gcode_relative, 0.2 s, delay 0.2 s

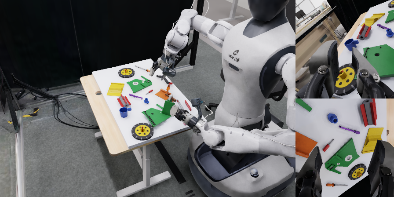R 366 -311 216, 46 -3 -89, 84 -31 45, 68. L 388 -66 179, 39 -91 16, -78 -42 -46, 16. Camera 880 695 971, -32 -71 -63, -91 41 0

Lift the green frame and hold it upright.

T1 G91 G1 X-5.7 Y18.8 Z-6.8 A-3.2 B1.8 C3.9 S43.8
T2 G91 G1 X0.0 Y0.0 Z0.0 A0.0 B0.0 C0.0 S15.1
